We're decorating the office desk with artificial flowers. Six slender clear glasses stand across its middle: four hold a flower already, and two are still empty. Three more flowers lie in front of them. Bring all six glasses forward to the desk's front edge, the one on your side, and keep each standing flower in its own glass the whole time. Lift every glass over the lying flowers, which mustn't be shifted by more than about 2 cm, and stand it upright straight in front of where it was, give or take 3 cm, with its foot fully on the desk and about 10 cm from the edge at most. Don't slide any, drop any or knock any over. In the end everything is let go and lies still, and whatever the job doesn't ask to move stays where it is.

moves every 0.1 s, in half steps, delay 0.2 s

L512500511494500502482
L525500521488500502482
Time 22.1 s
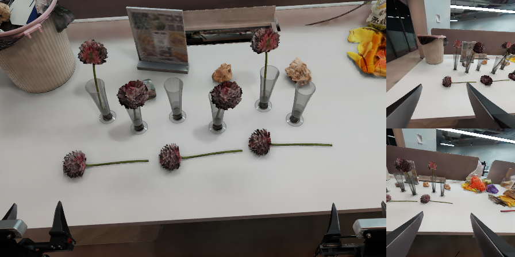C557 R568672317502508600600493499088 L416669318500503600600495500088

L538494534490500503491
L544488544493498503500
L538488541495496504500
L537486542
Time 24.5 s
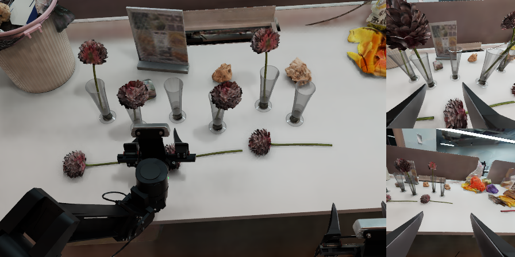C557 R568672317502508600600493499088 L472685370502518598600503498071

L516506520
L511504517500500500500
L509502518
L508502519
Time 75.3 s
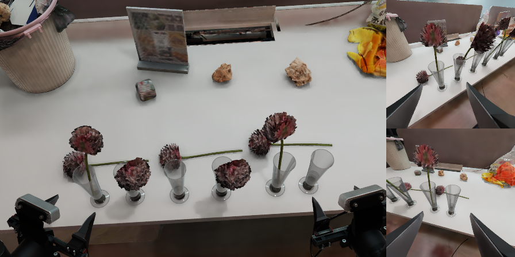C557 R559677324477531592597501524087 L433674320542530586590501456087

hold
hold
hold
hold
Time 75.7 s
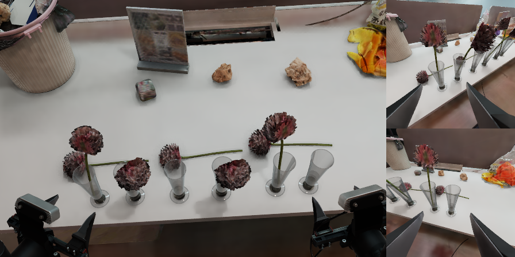C557 R559677324477532592597501524087 L433674320542530586590501456087

hold
hold
hold
hold
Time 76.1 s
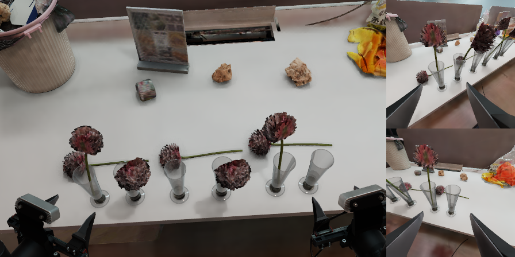C557 R559677324477532592597501524087 L433674320542530586590501456087

hold
hold
hold
hold
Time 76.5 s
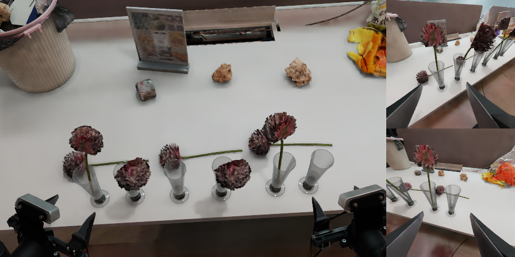C557 R559676324477532592597501524087 L433674320542530586590501456087

done
